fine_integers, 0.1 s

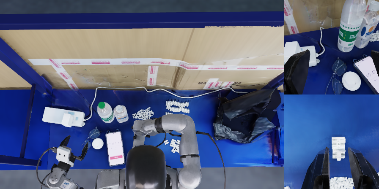R 206 29 23, -1 0 -100, 16 99 -1, 24. L 158 295 160, 90 -31 -29, -32 -95 3, 80. Camera 21 23 1112, 34 0 -94, 0 -100 0
20596,2889,2347,-2491,-31217,74,2418,15808,29470,16039,23400,-3561,17218,7980

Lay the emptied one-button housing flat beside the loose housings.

20623,2894,1987,-2486,-31229,51,2778,15804,29472,16047,23399,-3563,17220,7980
